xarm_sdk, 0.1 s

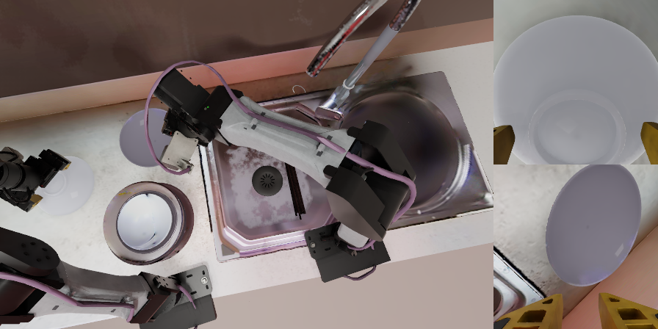R 354 99 123, 29 48 -83, 42 71 56, 25. L 349 458 50, 11 11 -99, 65 -76 -1, 89. Camera 98 3 699, 22 -7 -97, -29 -96 0
right.set_servo_cartesian([353.8, 99.2, 123.0, 146.2, 0.1, 149.3])
right.set_gripper_position(223)
left.set_servo_cartesian([349.1, 458.2, 49.9, -179.6, -8.9, 40.3])
left.set_gripper_position(803)

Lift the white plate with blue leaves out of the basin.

right.set_servo_cartesian([346.4, 95.5, 127.8, 147.7, -0.3, 150.2])
right.set_gripper_position(227)
left.set_servo_cartesian([347.9, 458.0, 45.9, -179.6, -8.7, 40.4])
left.set_gripper_position(793)
